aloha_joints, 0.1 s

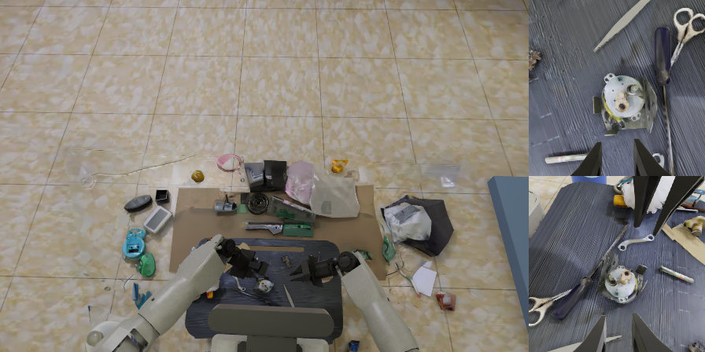R joints -3 -31 29 87 1 8 71, 417 -75 138, -13 86 -50, 98 18 5, 17. L joints 14 32 -42 -91 -24 7 74, 431 63 111, -17 -48 -86, -93 37 -2, 21. Camera 60 -2 1487, 49 3 -87, 4 -100 -1
[0.237, 0.559, -0.732, -1.583, -0.426, 0.120, 1.286, 0.24, -0.061, -0.544, 0.502, 1.521, 0.018, 0.146, 1.235, 0.19]

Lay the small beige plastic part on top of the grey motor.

done
